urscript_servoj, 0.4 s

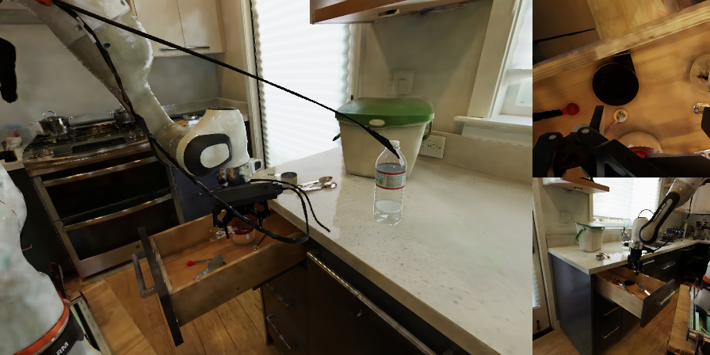R joints -12 3 11 -150 0 156 -56, 446 -7 -47, 3 -1 -100, -83 56 -3, 89. Camera 77 -487 380, 64 65 -40, 69 -72 -8
servoj([-0.2108, 0.0437, 0.1988, -2.6110, -0.0072, 2.7160, -0.9841])
rq_move(0)

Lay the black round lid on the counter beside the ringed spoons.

servoj([-0.2388, 0.2279, 0.1908, -2.4872, -0.0672, 2.7344, -1.2285])
rq_move(2)
